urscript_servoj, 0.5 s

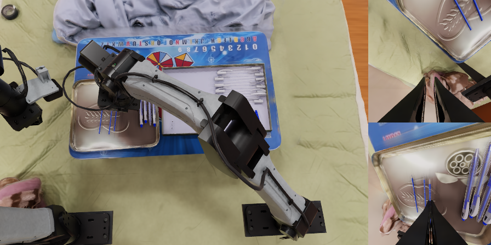R joints 51 140 123 -57 -9 56, 316 159 37, 4 30 -95, -6 -95 -30, 2. L joints 16 94 69 -66 0 64, 271 350 89, -1 0 -100, -75 -66 1, 18. Camera 51 3 715, 30 -4 -95, -5 -100 3
servoj([0.8941, 2.4484, 2.1389, -1.0004, -0.1551, 0.9833]) # right
rq_move(251) # right
servoj([0.2710, 1.6350, 1.2009, -1.1505, -0.0002, 1.1132]) # left
rq_move(208) # left

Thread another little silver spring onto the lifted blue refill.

servoj([0.8962, 2.4935, 2.1311, -0.9958, -0.1511, 0.9846]) # right
rq_move(255) # right
rq_move(206) # left
